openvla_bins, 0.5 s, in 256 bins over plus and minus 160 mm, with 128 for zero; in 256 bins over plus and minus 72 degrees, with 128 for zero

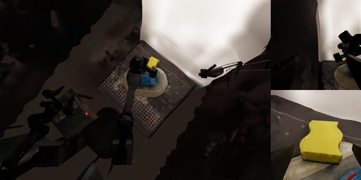R 82 -167 1055, 46 -42 78, 86 44 -27, 86. L -353 12 827, 65 -76 0, 76 64 -4, 70. Camera 1119, 0 -12 -99

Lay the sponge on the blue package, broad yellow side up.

135 127 147 128 128 128 255 128 128 128 128 128 128 207
